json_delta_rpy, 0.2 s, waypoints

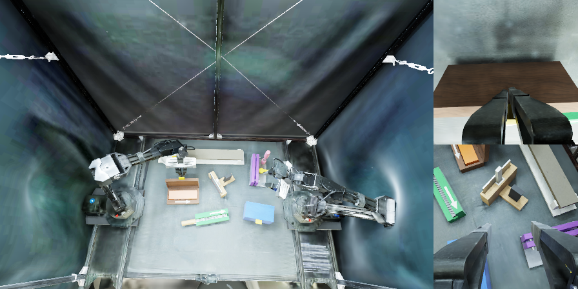R 83 -217 305, 25 72 -65, 95 -31 1, 39. L 153 169 104, -29 -1 -96, 6 -100 -1, 0. Camera -218 -1 1239, 44 -1 -90, 2 -100 2

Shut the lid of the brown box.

{"right": {"position": {"x": 4.1, "y": 1.8, "z": -3.9}, "rotation": {"roll": -1.0, "pitch": -0.2, "yaw": -0.5}, "grip": 0.64}, "left": {"position": {"x": -25.6, "y": 1.7, "z": 13.2}, "rotation": {"roll": -0.3, "pitch": -2.5, "yaw": -0.5}}}
